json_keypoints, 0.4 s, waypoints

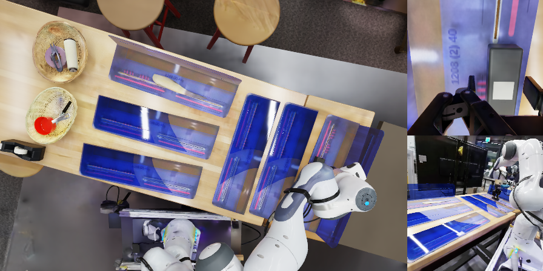R 345 -578 23, 0 -1 -100, 30 95 -1, 61. Camera 650 -110 1101, -16 0 -99, 0 -100 0
{"arm": {"points": [344.8, -577.1, 142.6, 332.9, -616.5, 22.9, 357.0, -539.6, 22.3]}}

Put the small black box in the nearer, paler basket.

{"arm": {"points": [344.7, -575.8, 142.2, 332.6, -614.0, 22.2, 356.4, -537.7, 22.1]}}
